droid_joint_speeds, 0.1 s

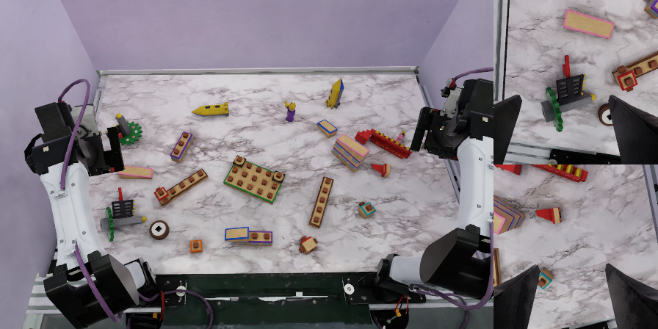R joints -19 76 77 -57 -2 -1, 292 -402 214, 54 -16 -83, -30 -95 -1, 66. L joints 22 68 70 -58 7 10, 258 399 199, 55 10 -83, 19 -98 0, 86. Camera -166 52 944, 50 -1 -87, -1 -100 0

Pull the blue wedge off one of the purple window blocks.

[0.29, -0.09, -0.25, 0.21, -0.17, -0.14, 0.24, 0.00, 0.00, 0.00, 0.00, 0.00, 0.00, 0.00]
